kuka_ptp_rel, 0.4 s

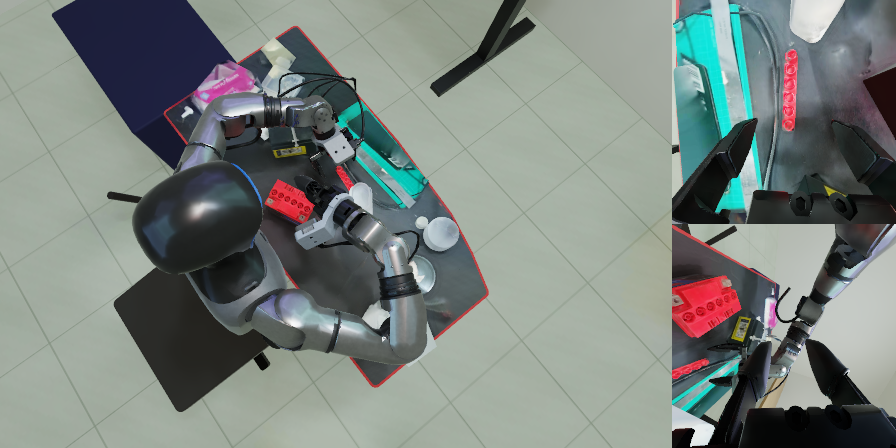R joints -70 -64 50 -25 -7 -39 28, 169 47 233, -19 91 -36, -12 34 93, 37. L joints -65 55 -64 17 -20 13 -63, 296 100 43, -3 -49 -87, -99 12 -3, 82. Camera 70 -182 905, 15 19 -97, 78 -62 0

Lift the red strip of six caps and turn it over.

R: GRIP(37.5)
L: PTP_REL {A1 -1.23, A2 0.56, A3 -2.35, A4 0.66, A5 -1.14, A6 -0.98, A7 0.61}
